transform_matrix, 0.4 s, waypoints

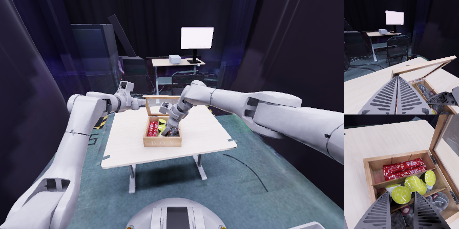R 556 67 80, 34 37 -86, 92 -33 22, 61. L 606 186 255, 85 -32 -41, -35 -94 1, 0. Base. Camera -118 26 632, 84 0 -54, 0 -100 1
right matrix: 0.200 0.918 0.342 0.556 0.868 -0.328 0.374 0.067 0.455 0.222 -0.862 0.080; gripper: 0.061
left matrix: 0.391 -0.346 0.853 0.606 -0.132 -0.938 -0.320 0.186 0.911 0.012 -0.413 0.255; gripper: 0.000
base: 0.000 0.000 0.000

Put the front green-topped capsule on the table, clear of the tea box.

right matrix: 0.200 0.918 0.342 0.559 0.868 -0.328 0.374 0.070 0.455 0.222 -0.862 0.073; gripper: 0.063
left matrix: 0.392 -0.346 0.853 0.606 -0.133 -0.938 -0.319 0.186 0.910 0.012 -0.414 0.255
